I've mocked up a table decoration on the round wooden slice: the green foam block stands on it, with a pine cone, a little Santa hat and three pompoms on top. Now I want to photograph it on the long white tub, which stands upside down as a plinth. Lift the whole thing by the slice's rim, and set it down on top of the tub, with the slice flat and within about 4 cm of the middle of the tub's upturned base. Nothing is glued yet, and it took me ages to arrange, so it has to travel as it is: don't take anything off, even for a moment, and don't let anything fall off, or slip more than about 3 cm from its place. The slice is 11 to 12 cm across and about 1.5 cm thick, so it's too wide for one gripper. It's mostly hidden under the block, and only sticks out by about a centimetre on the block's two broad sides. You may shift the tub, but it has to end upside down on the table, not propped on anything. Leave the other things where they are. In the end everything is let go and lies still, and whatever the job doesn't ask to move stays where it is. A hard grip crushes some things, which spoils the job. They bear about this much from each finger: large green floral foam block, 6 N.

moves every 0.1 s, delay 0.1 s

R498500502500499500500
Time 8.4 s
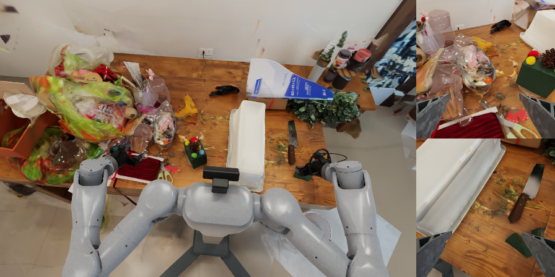C561 R610735347479583552594503533082e609680237 L418734365538558572588500453083e412692244

R496500503500497500500
R488501511500490500500
R480501518500484499500e519489527
R466502529499477498494e529491545
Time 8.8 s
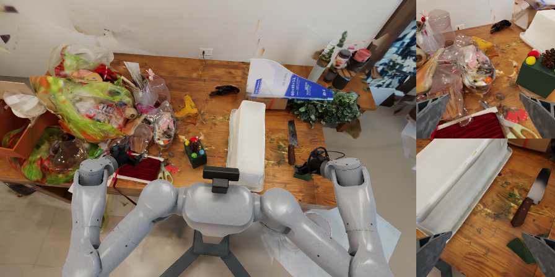C561 R607735350474582550591503542082e613680242 L418734365538558572588500453083e412692244

R457504535497472497494
R446503540495468495493
R441502543493468493495
R435501544493468490493
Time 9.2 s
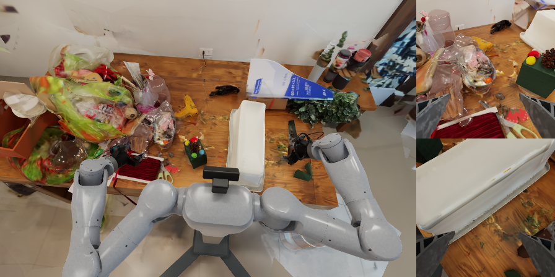C561 R592736365465588532568500573074e625682267 L418734365538558572588500453083e412692244

R432501543493468488495
R427501543494468487493
R425499545495469484495e460475611
R429497545498475480494e446453599
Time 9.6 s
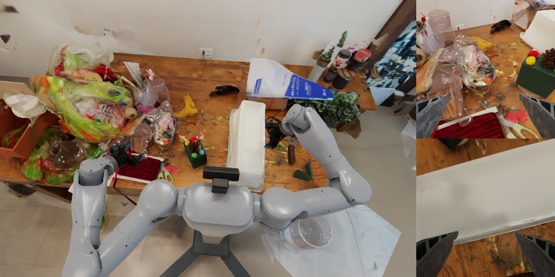C561 R569739380473596507534502594066e625692309 L418734365538558572588500453083e412692244

R434497545500482478500e432450586
R436508540500490479495
R439518535499495480500
R450536526498497482500
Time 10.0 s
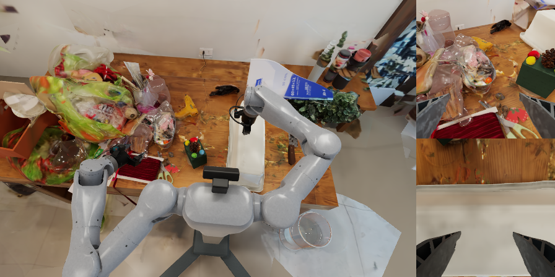C561 R546742399500600500515500599060e601678342 L418734365538558572588500453083e412692244

R461548521498498482500
R480555510498499486500e443511519
R493555502498499490500e462514510
R506544502499499493500
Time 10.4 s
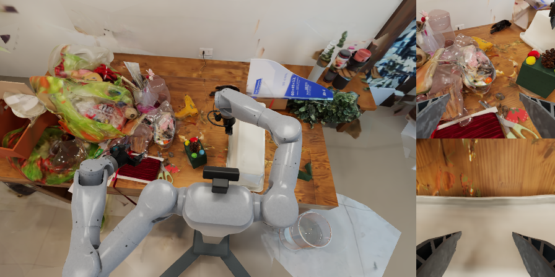C561 R534761407521598497513500599059e576680356 L418734365538558572588500453083e412692244

R506538499499499497500
R505527498
R505519497e497502501
R503510499e496494500
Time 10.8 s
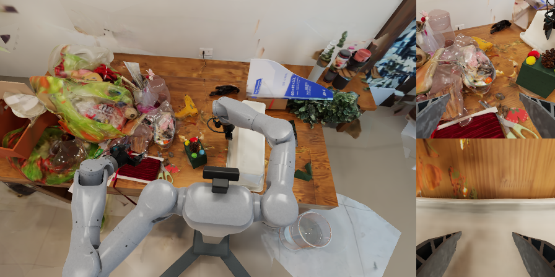C561 R536774406525597497512500599059e572686357 L418734365538558572588500453083e412692244

R505503501
R502501501
hold
hold
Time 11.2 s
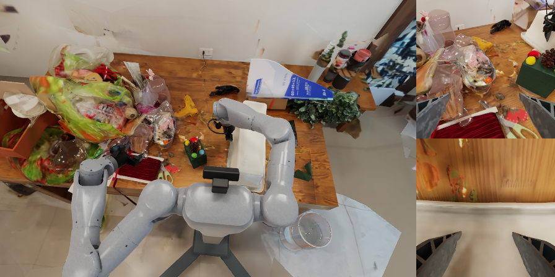C561 R536776406525597497512500599059e572685357 L418734365538558572588500453083e412692244

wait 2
R503501500
R504501500
R510500499
R515500498
R521500498e513489497
R525500499e514487496
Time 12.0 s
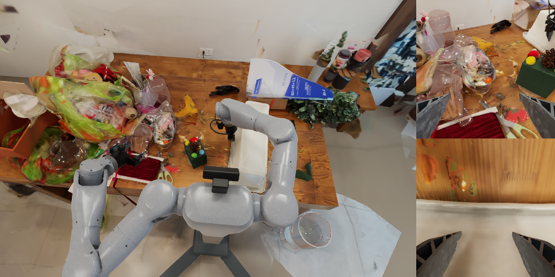C561 R540776406525597497512500599059e575684356 L418734365538558572588500453083e412692244

R528498500
R527499499
R523499498
R520499499
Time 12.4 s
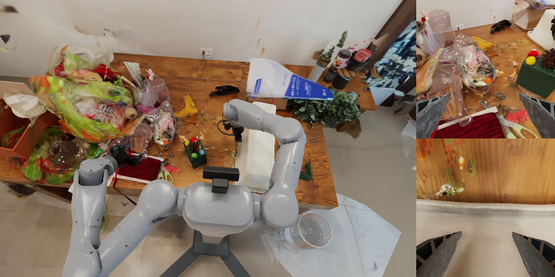C561 R550776405525597497512500599059e580681354 L418734365538558572588500453083e412692244

R513499499
R508500500
R503500500e498494500
Re497494500
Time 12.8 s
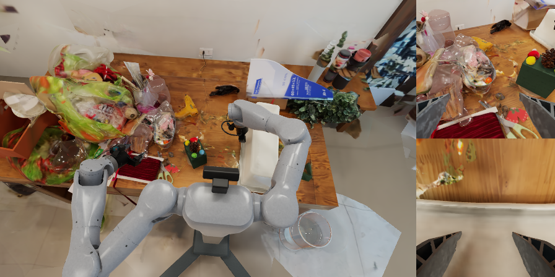C561 R554776404525597497512500599059e584680353 L418734365538558572588500453083e412692244

hold
hold
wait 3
R499500500 L502501500
R497500500500499502500 L503502501500501500500
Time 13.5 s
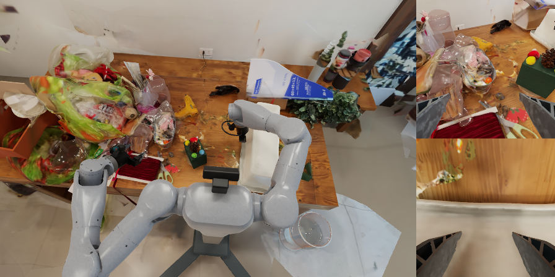C561 R554776404526597497512500599059e583679353 L418734365538558572588500453083e412692244

R489500499499497507500 L511509502499504501500
R482500499498495511500 L519515503499507501500
R474502497496493516500 L530524504498510501492
R467504495495491520500 L535532505497513502492
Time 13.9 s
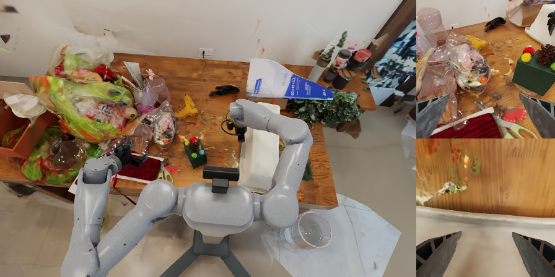C561 R549776404514599496505503600059e585680353 L423739366542560569585501447081e409692246

R464507493495490522500 L540539504496515503490
R463508491495489524500 L540543504496515503494
R463510489495489525500 L540545503496516502492
R463510489495489524500 L538546503496516502494
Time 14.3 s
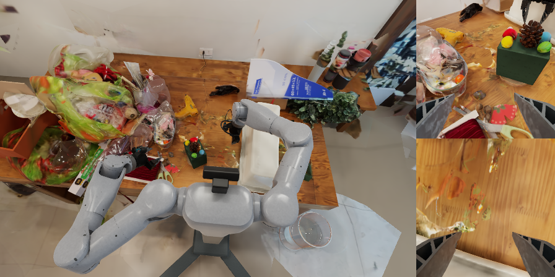C561 R533778402482598490486507599059e589687352 L438754367551564557572503431069e401691257

R463512487494489524500 L536547504495516502491
R463512486494489524500 L535548504495516502494
R467513486495490521500 L530544504496515503500
R471513487495491519500 L526540504497513503500
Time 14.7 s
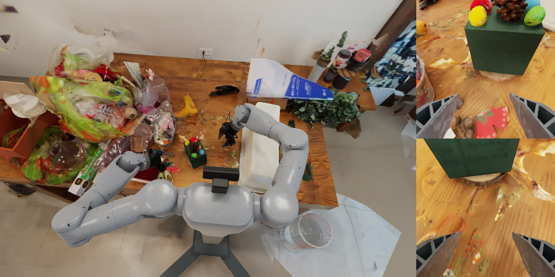C561 R517781397452585479467504594059e588697352 L452773369560569541555501417060e392692277

R478511490496493515500 L520530505498510502500
R483510492497495511500 L514523503498508501500
R490505495498497506500 L508514502498504501500
R495503497499499503500 L504508500
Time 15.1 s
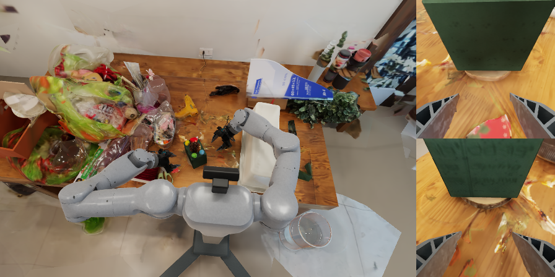C561 R509785394439573471457500590059e584706352 L460784371563571531544501410060e390692294

R497500499 L501503499
hold
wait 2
R496504499 L502505500
R494507497 L504508501
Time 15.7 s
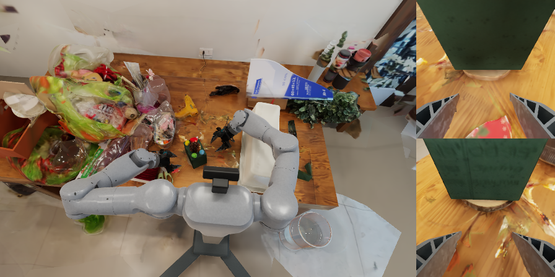C561 R508786394437572470457500590059e583707352 L460785371562572531544500410060e390692297

R489513493 L509514503
R486517491 L511518505500501500500
R483517489 L515518505
R482516489 L516517506
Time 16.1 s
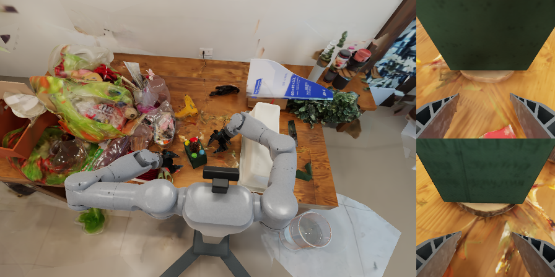C561 R503790391437572471457499590059e580709352 L464791373562572531544501410060e390693305

R483512489 L516512506
R485509490 L514508505
R489504493 L510504504
R493502495 L507502502
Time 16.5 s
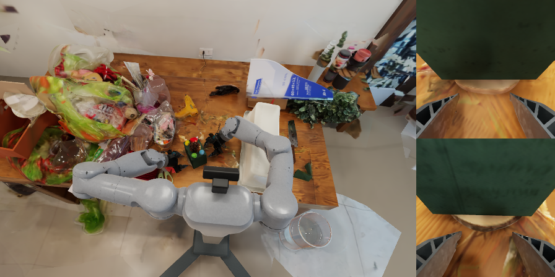C561 R497795388437572471457499590059e577712352 L470795375562572530543500410060e392693314

R498501498 L503500502
hold
hold
hold
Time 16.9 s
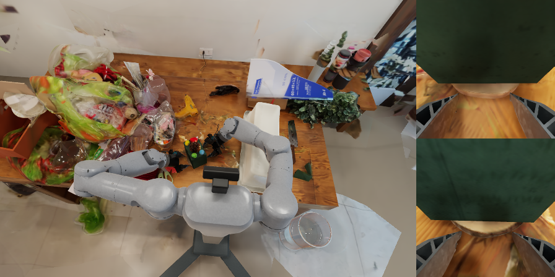C561 R495795388437572470457499590059e577712352 L471795375563572530543500410060e393694315

R498502498 L502499500
R496502497 L504499500
R494501495 L506498501
R494499495 L506497502
R495498496 L504496502
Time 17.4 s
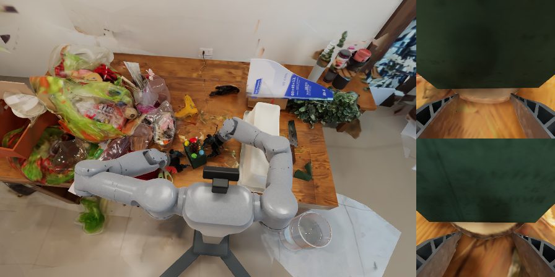C561 R494795387437572471457500590059e577712352 L472795375562572530543500410060e393694316

R495498496 L504495502
R495495496 L504492502
R496491496 L504489503
R497484498499500501500 L505481504502501498500
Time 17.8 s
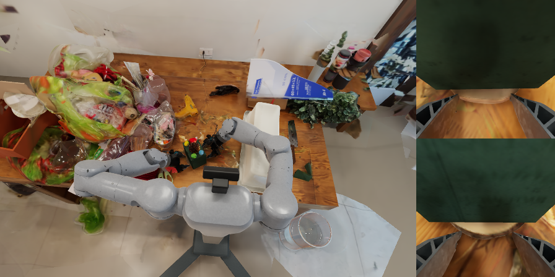C561 R494795386438573471457500591059e577711352 L472795375562573529543499410060e393693315

R497478498 L505476505
R497476499500501501500 L505474507502502499500
R498475499 L505474507
R498480499499501502500 L505478507
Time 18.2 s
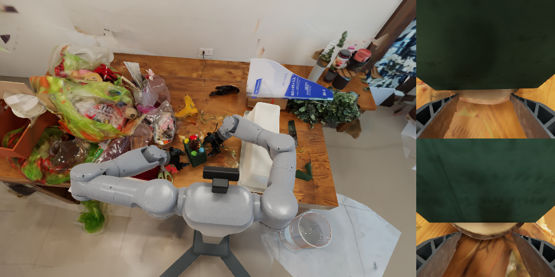C561 R495788387438573472459500591059e580708353 L472788375562573528542499409060e392692311

R498484498 L505483506502502499500
R497491497 L504489504
R496494497 L504493503
R495497496 L503496502
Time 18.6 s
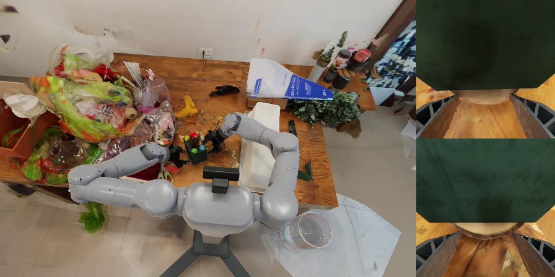C561 R495784387437573473460500592059e583705352 L473784377563573527540500409060e391692310

R495497496 L503496502
R495497496 L503496502
R495497496 L503496502
R496497496 L503496502
R496497496 L503496502
R496497497 L503496502
R496497497 L503496502
R496497496 L503496502
R496497496 L503496502
R496497497 L503496502
R495496497 L503495503
R496495497 L503494503
R497490497500500501500 L505489504
R498486497 L506485504501501499500
R501478499500502502500 L508477506501502498500
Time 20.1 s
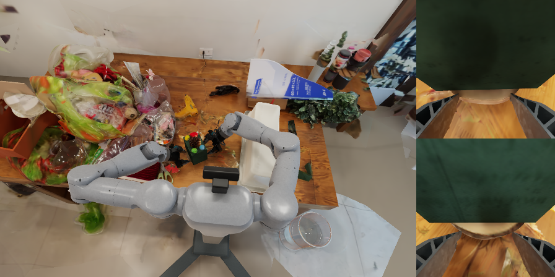C561 R496782388437573473461500592059e584704352 L473782377563573527540500408060e391692309

R503472499499503502500 L510472508501503498500
R507468500500503502500 L514467510502504499500
R510466501500504502500 L517465511502505499500
R513466501500505502500 L521465511502506499500
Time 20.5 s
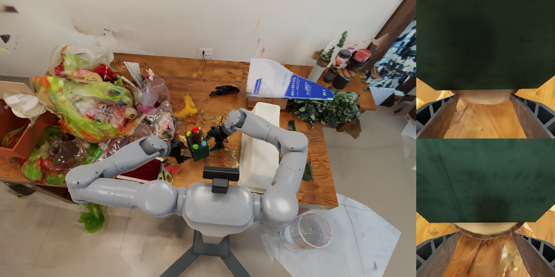C561 R500772388436573476466500594059e590699350 L476773378564573524536499407060e391691309

R516467501500505501500 L523465511502507499500
R518469501500505502500 L526467511502507498500
R520470501500505502500 L528469511502507498500
R522472500499505502500 L530472510502507499500
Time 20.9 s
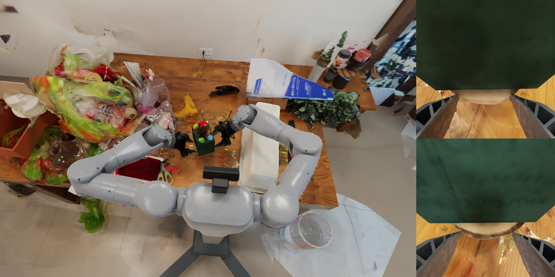C561 R508761390434573482474500597059e600694345 L484761382566573519528499404060e393689316

R522473500500505502500 L531474510502508499500
R524476500500506502500 L532476510501508499500
R525477499500505502500 L533477509501507499500
R526479499499505502500 L535479508502507499500
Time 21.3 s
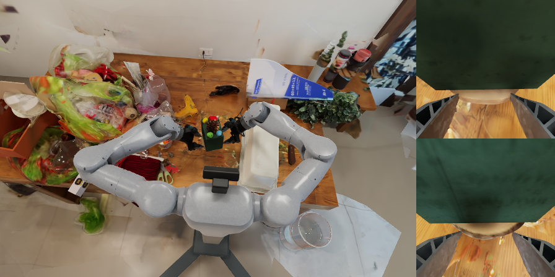C561 R520753391433573489483500599059e609690338 L495752385567573512519499402060e397685326

R526480499499505502500 L535481508502508499500
R527482499500505503500 L536483508501508500500
R528483499500505503500 L537484508501507500500
R528485499500505502500 L538485507501507499500
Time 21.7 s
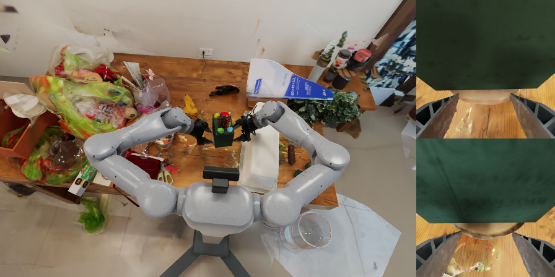C561 R533747391431573494492500600059e616687329 L508746388568573507510500401060e404682338

R528486499500505502500 L538486507501507499500
R528488499500505502500 L538488506500507499500
R528489499500505502500 L539490506500507499500
R529490499500504502500 L539491506500507499500
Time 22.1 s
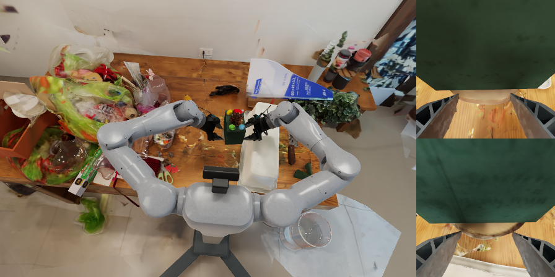C561 R546743392431572501501500600059e621687321 L521743391567574501501500400060e415679348

R529491499500504502500 L540492505501506499500
R530493500500504502500 L540493505501506499500
R530494500500504502500 L540494505500506499500
R530496500500504502500 L540496505500506499500
